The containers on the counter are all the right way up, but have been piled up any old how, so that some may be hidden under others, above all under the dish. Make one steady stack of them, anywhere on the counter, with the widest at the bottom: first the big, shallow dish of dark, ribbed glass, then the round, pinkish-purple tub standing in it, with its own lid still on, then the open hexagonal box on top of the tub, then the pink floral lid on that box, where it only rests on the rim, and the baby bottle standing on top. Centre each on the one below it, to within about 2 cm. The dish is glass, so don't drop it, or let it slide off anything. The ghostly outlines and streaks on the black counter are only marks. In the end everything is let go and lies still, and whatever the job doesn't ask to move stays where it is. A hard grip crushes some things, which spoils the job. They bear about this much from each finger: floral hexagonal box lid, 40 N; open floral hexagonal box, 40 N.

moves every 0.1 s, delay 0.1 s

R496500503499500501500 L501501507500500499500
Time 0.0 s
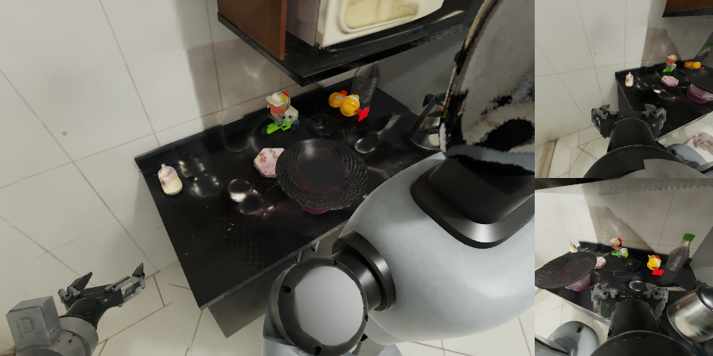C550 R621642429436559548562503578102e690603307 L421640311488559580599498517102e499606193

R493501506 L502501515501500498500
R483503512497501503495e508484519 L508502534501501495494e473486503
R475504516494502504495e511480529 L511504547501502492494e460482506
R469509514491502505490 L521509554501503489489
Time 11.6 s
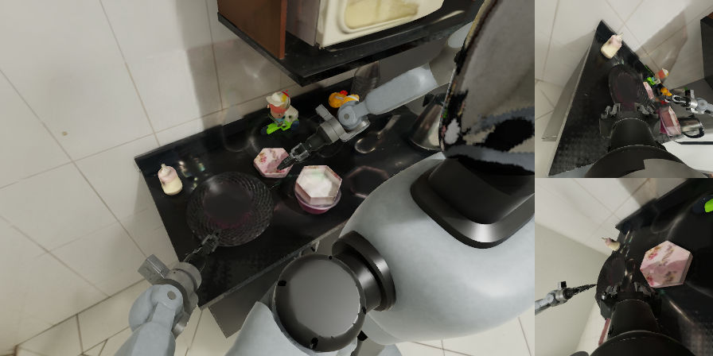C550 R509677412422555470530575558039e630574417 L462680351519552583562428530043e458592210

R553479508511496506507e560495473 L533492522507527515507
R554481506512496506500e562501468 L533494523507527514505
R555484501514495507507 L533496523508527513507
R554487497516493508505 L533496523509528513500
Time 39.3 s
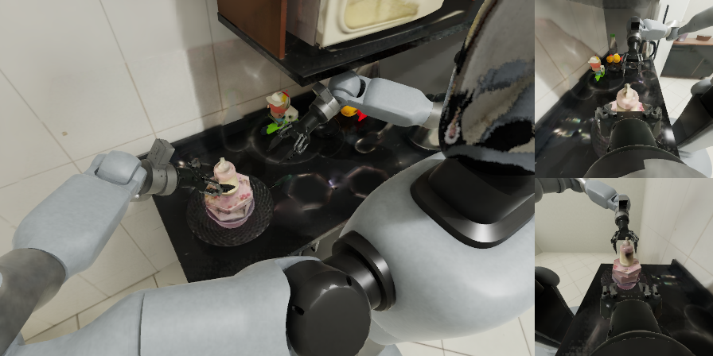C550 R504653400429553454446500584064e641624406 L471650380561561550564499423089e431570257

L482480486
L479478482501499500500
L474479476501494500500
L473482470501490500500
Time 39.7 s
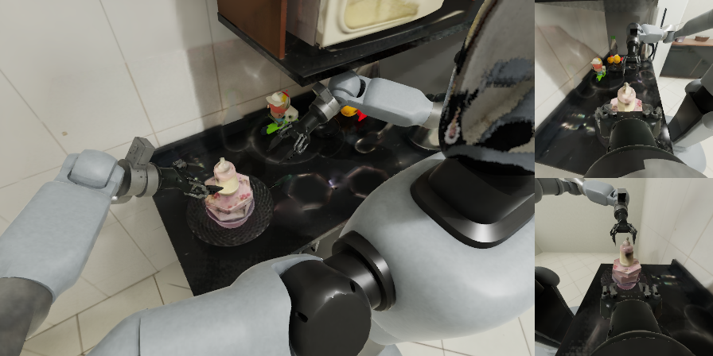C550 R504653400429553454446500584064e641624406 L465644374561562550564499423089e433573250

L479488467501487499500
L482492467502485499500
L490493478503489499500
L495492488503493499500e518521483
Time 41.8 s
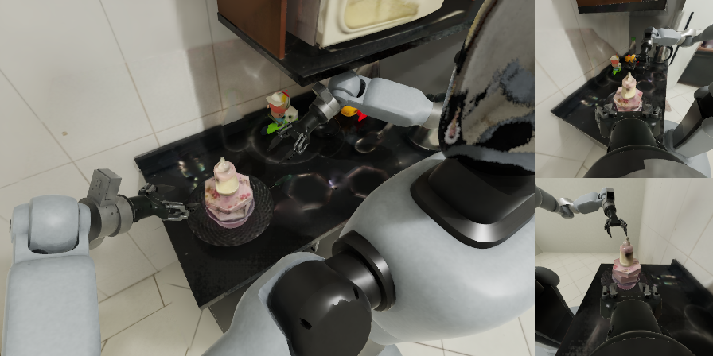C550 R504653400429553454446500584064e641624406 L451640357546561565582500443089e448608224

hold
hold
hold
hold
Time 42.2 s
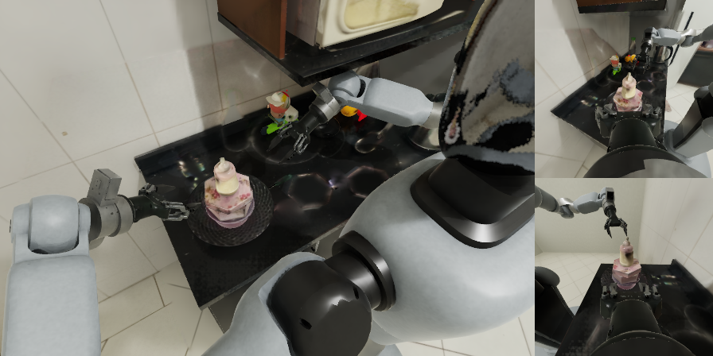C550 R504653400429553454446500584064e641624406 L451640357546561565582500443089e448608224

done
